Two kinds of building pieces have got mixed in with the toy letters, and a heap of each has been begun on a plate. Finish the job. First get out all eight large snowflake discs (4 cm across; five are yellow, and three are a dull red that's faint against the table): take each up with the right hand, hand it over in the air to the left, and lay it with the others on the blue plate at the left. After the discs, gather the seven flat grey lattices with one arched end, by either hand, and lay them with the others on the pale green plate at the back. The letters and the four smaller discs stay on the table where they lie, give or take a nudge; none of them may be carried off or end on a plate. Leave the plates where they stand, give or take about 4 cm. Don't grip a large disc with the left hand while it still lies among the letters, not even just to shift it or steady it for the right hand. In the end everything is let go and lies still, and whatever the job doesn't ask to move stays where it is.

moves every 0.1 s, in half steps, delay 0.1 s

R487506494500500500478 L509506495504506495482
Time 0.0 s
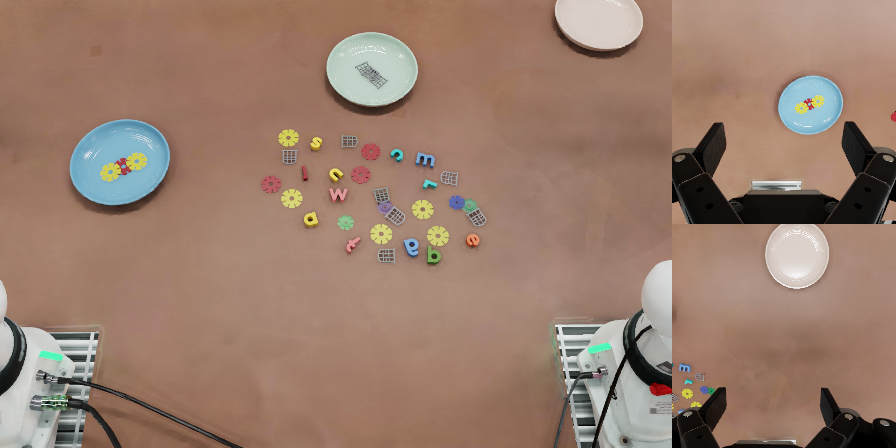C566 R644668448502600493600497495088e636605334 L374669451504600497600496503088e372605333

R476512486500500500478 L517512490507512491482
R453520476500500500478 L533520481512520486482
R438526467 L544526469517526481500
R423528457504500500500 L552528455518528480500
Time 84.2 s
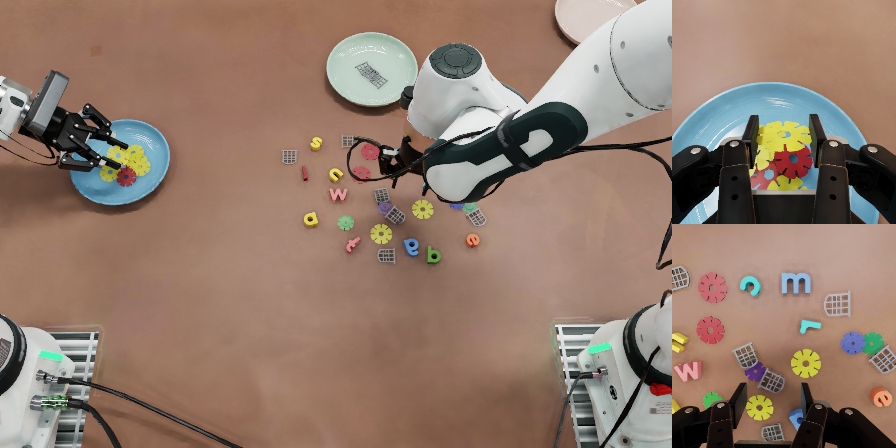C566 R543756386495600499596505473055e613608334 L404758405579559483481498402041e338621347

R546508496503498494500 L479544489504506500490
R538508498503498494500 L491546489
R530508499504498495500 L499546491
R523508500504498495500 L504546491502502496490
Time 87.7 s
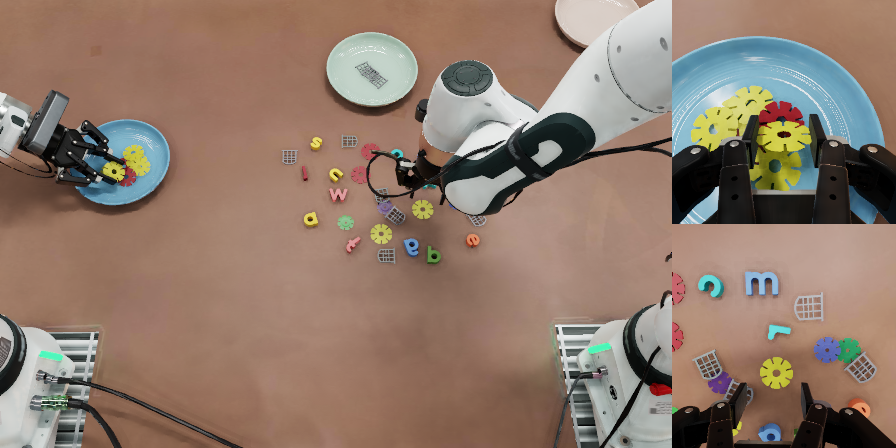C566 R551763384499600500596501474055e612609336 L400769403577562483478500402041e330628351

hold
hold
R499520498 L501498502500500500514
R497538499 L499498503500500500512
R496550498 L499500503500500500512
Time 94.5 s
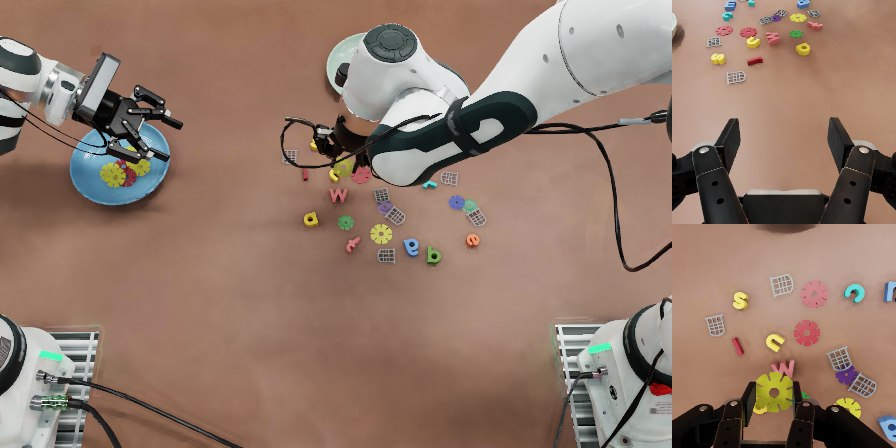C566 R510748395484599506596517477038e603615341 L436744404585548479475500403070e337623350

R401460521498500515490 L591480504497492490500
R399458522498500515490 L591476509497492490500
R398458521496500514490 L592474510497492490500
R398456521496500514490 L591472509497492490500
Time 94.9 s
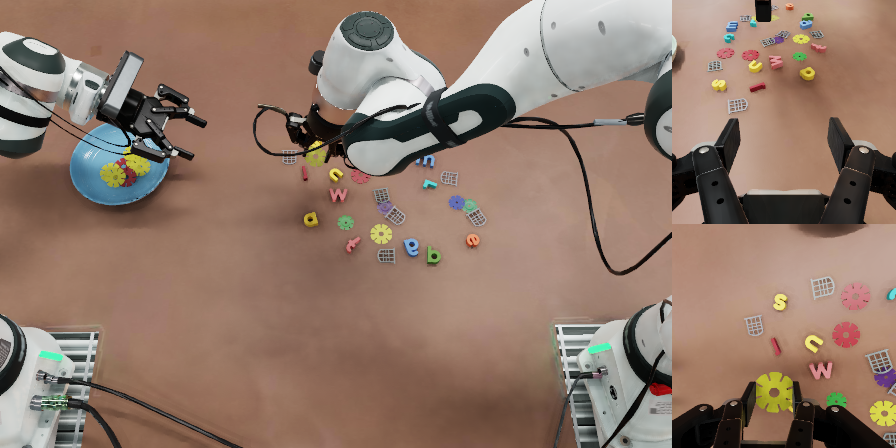C566 R497744398479597507595522479038e599619344 L448740403587544478475501403070e339625354

R398454521498500515490 L591472509496492489500
R403454520498500515490 L587472506497492490500
R412456520498500513490 L580474506495492491500
R428460515497500511490 L566476505496492493500
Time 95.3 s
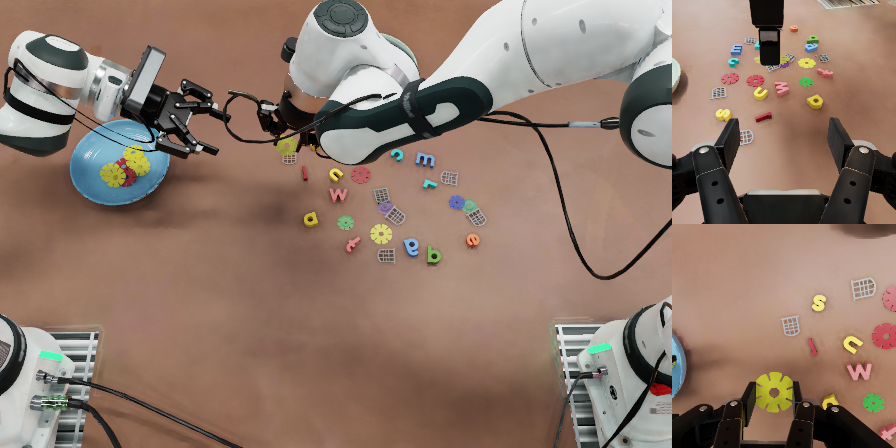C566 R484739401474596508594527480038e595623346 L460736403589539478475501403070e340628358

R438462513497500511490 L554478505497494495500
R449464512497500511490 L545480506497494495500
R457466509498500508490 L540484504496492498500
R462468506498500508490 L535486505496492498500
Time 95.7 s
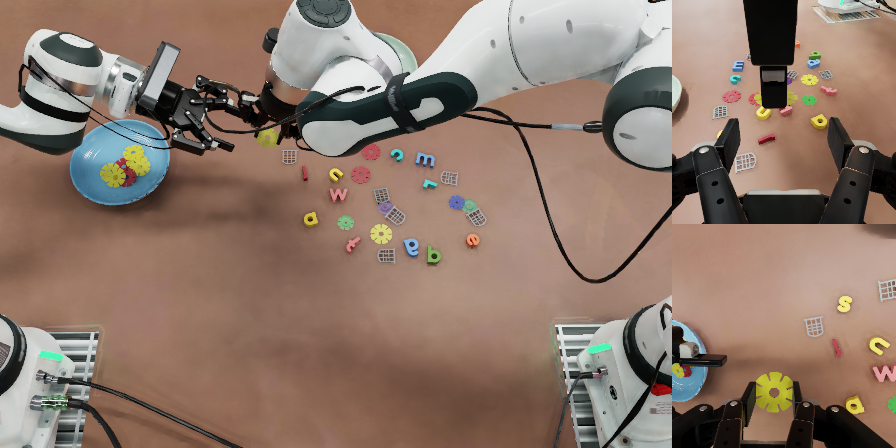C566 R476736403471595508593530480038e592625347 L467733403590536477475501403070e341630360

R465468504497500506490 L533488504497492499500
R465466504497500506490 L533486501497494499500
R464462505497500506490 L536484502496494498500e504506507
R470466504497500506490 L531486501497492499500e502506508
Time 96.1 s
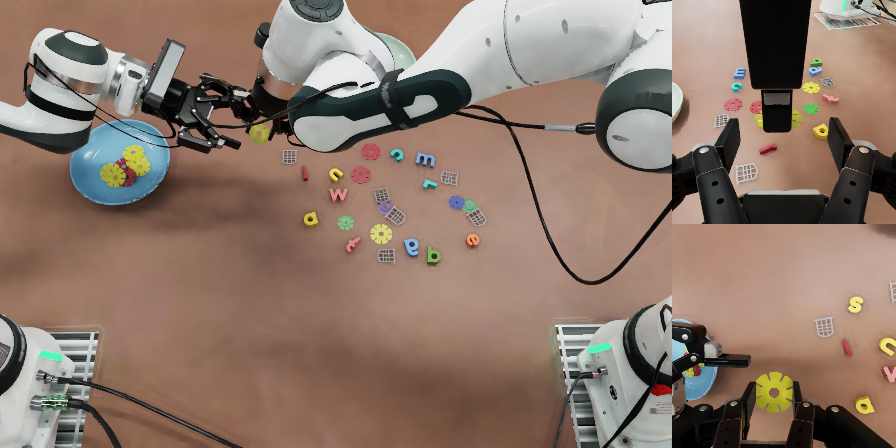C566 R473734404470595509593532481038e591627348 L470731403591535477475501403070e341630361

R478472502497500506490 L524492502497492499500
R484480500497500506490 L518496503497492499500
R487482498496502505490 L513498502497494499500
R487482498496502505490 L511500503498494501500
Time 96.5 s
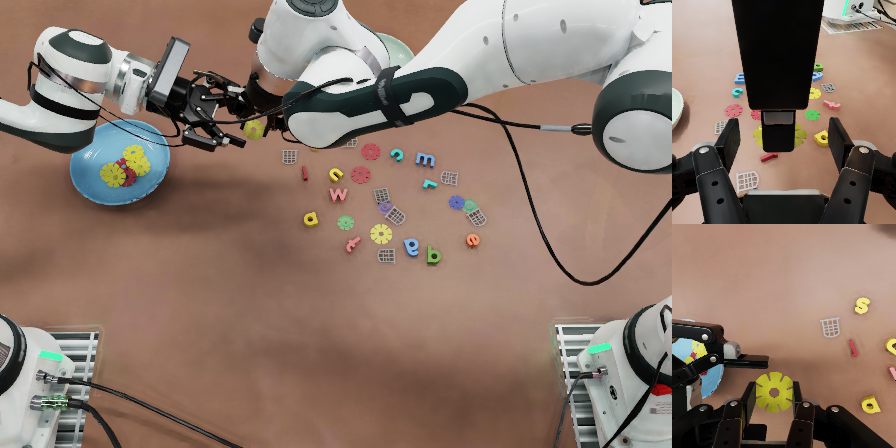C566 R471732404469595509593532481038e590627348 L472730402591534477476501403070e341631361

R487482498497500506490 L511500503498494501500
R489482497496500505490 L510500501
R494488497 L508500498
R499492498 L505502497
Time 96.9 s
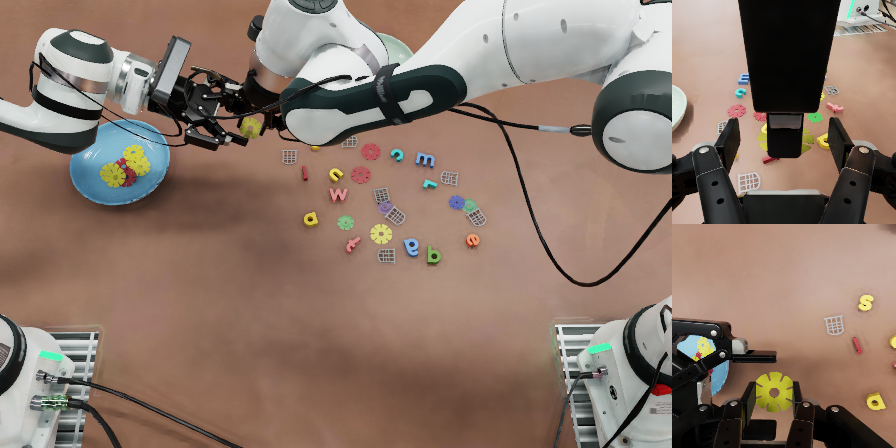C566 R469731404467594508592534479038e590627348 L473729403592534479478500402070e341631362

hold
R504500500
R504500500 L496502498
R505500501 L496502498
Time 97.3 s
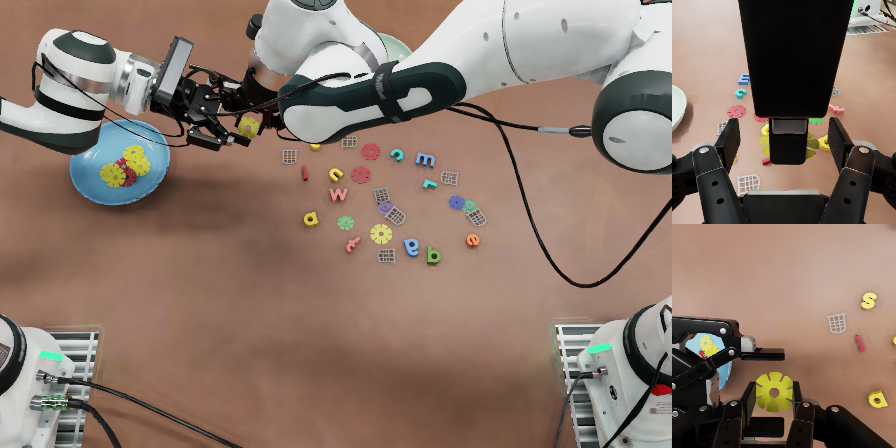C566 R469730404467594507592534479038e590627348 L474729403592534480478500402070e342631362

R504500502 L496502498
L496502498
L496502498
hold
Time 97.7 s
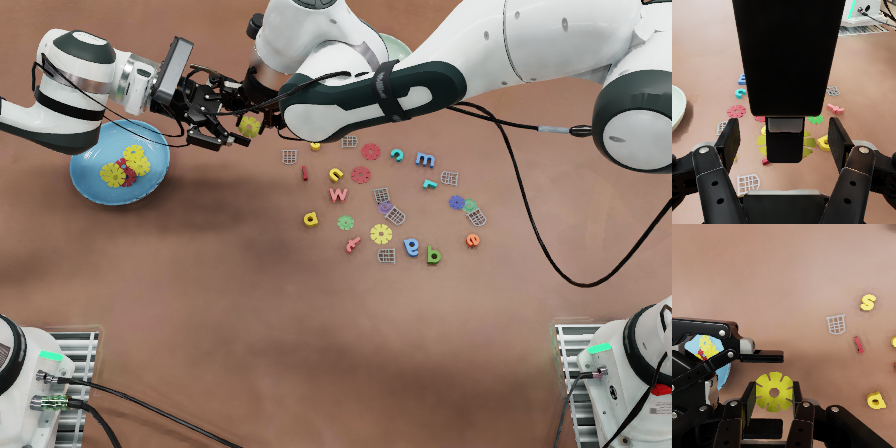C566 R469730404467594507592534480038e590627348 L474730403592534479478499402070e342631362

hold
hold
hold
hold
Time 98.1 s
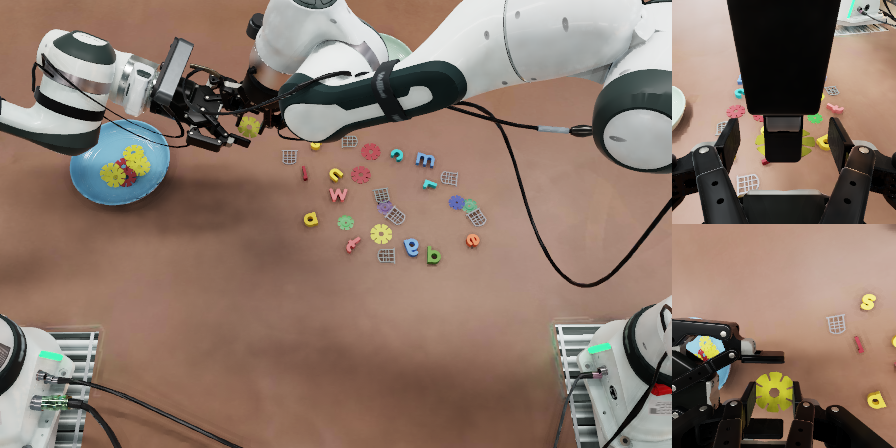C566 R469730404467594507592534480038e591627348 L474730403592534479478500402070e342631362

hold
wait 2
L498498501500500500460
L498498501500500500460
L500498500500500500460
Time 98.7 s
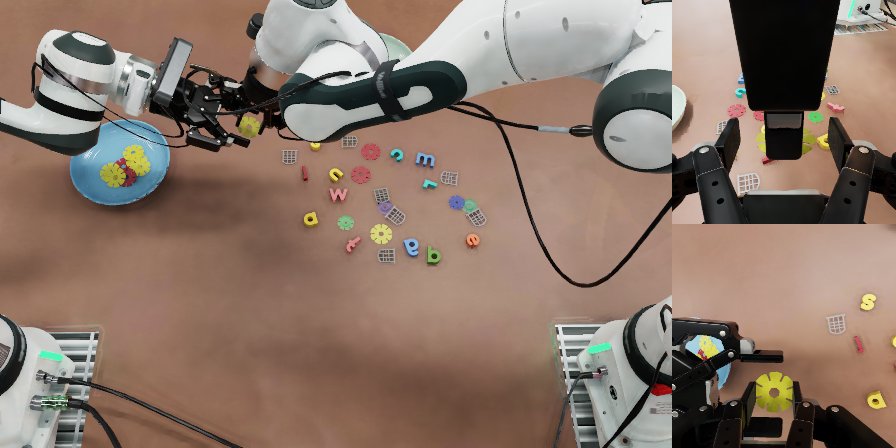C566 R469730404467594507592534480038e591627348 L473730403592534480478500402061e342631362

L500498500500500500460
L500498500500500500460
L500498500500500500460
L500498500500500500460
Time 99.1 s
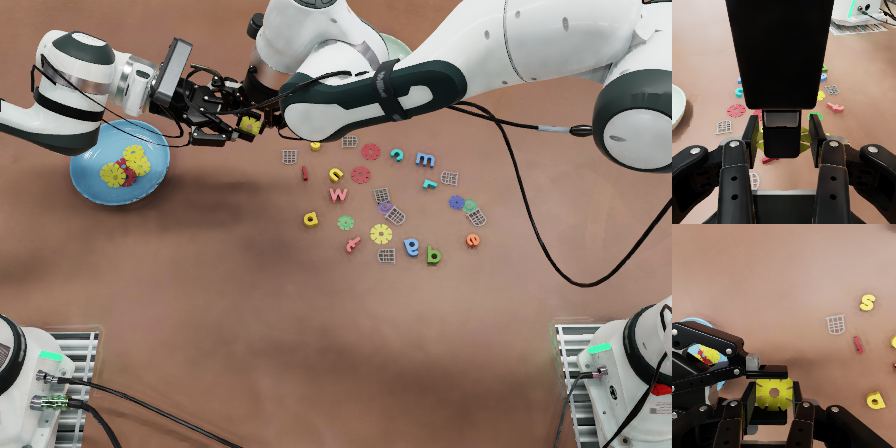C566 R469730404467594507592534480038e591627348 L473730403592534480478500402041e341631362

hold
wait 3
R501500497500500500515
R501500497500500500515
R501500497500500500515
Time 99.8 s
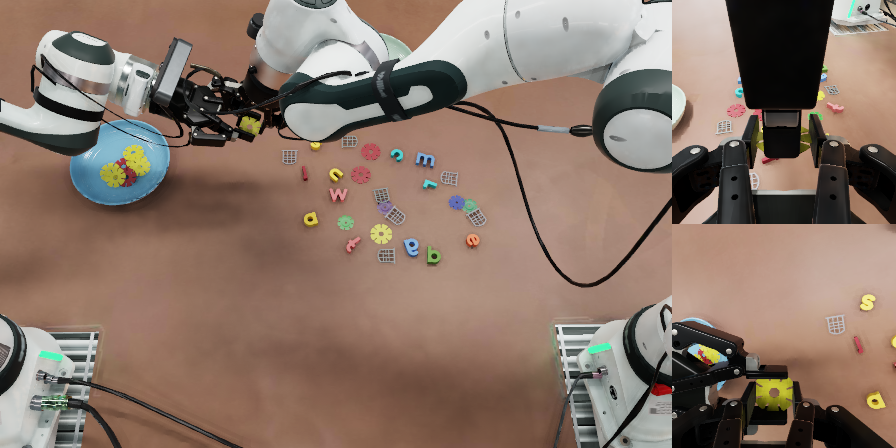C566 R469730404467594507592534480038e591627348 L473730403592534480478500402041e341631362

R501500497500500500510
hold
R504500502
R502500503
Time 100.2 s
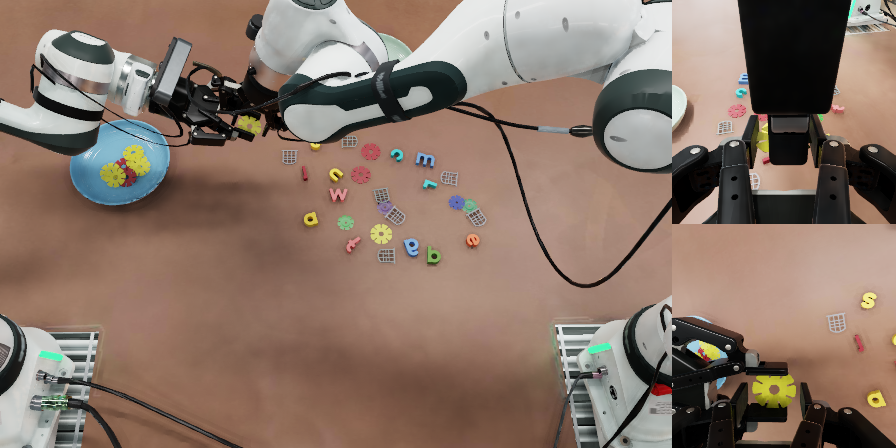C566 R469730404467594507592534480053e591627348 L473730403592534480478500402041e341631362

R502500503
R502498503
R502498503
R502500503
R514498501 L487510501
R527496498502498499500 L473522505
R549500497502490496500 L448534510500500504490
R566500494503484494500 L427544513
R574504491503476494500 L410546514502502508490
R577508489502472492500 L402546511504504511490
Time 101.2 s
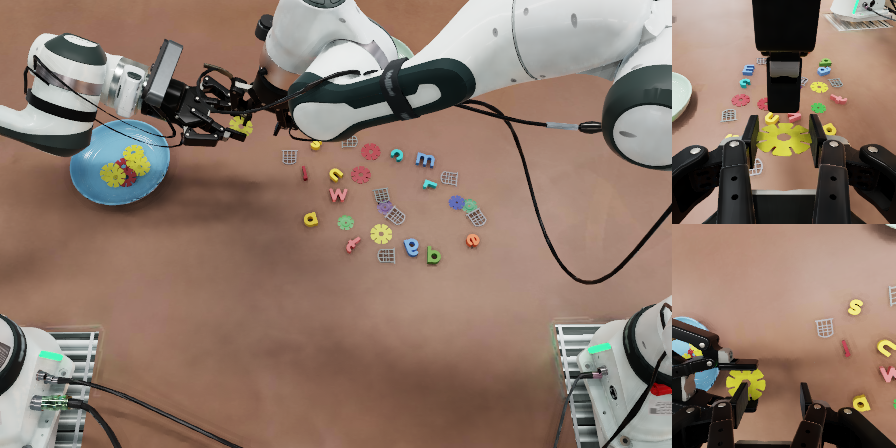C566 R475731405469595506594531484053e593625348 L468733405592534482481499402041e339632361

R576514487503470489500 L398544509504506514490
R576518487503468489500 L398542505506508518490
R573522487502468487500 L397540503504508519490
R573522487502468487500 L397540503505508520490
